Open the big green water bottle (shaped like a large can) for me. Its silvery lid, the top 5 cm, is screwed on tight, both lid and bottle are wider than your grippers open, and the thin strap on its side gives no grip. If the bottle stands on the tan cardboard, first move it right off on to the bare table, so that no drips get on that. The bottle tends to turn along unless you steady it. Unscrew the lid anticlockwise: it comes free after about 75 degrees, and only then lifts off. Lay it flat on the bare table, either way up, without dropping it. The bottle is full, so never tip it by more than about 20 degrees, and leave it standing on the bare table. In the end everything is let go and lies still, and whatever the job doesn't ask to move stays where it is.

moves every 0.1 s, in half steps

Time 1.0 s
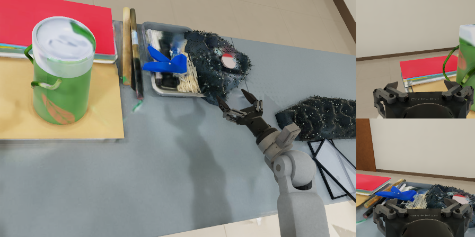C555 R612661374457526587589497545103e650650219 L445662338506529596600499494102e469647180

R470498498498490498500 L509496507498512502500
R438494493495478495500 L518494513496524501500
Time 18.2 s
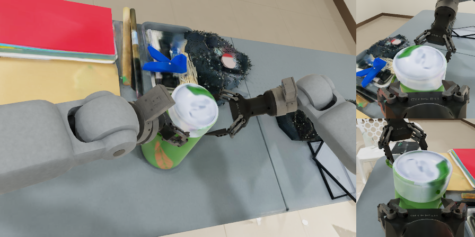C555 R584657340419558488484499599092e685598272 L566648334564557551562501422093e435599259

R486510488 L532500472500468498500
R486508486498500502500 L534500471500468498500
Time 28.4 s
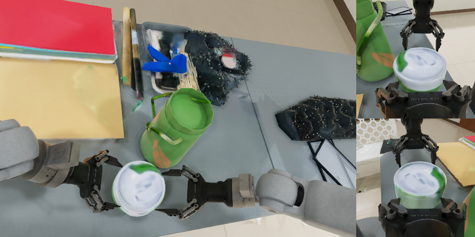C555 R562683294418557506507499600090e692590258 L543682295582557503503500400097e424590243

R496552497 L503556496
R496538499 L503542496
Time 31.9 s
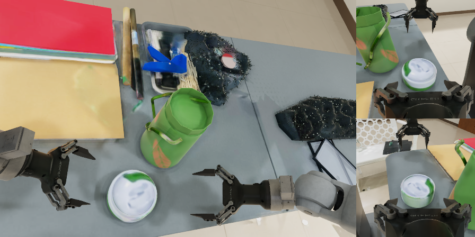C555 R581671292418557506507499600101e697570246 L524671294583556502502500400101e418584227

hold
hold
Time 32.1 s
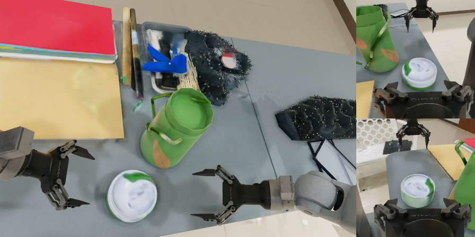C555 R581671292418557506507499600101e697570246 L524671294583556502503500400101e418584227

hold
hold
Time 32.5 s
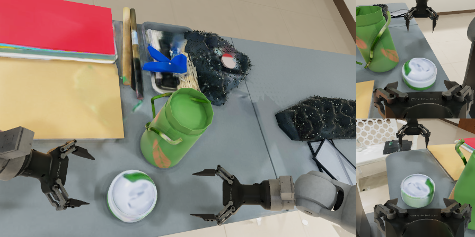C555 R581671292418557506507499600101e697570246 L524671294582557502503500400101e418584227

hold
hold
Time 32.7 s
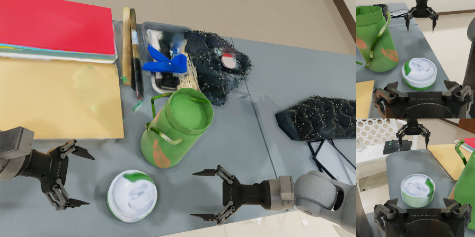C555 R581671292418557506507499600101e697570246 L524671294582557502503500400101e418584227

hold
hold
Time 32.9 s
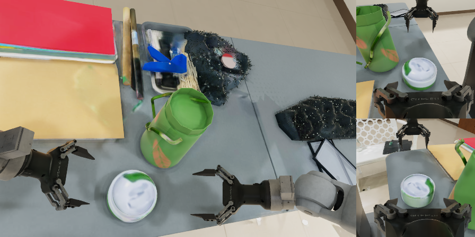C555 R581671292418557506507499600101e697570246 L524671294582557502503500400101e418584227

hold
hold
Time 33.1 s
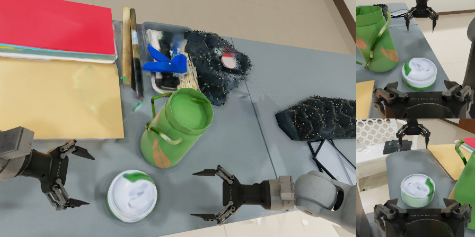C555 R581671292418557506507499600101e697570246 L524671294582557502503500400101e418584227

done
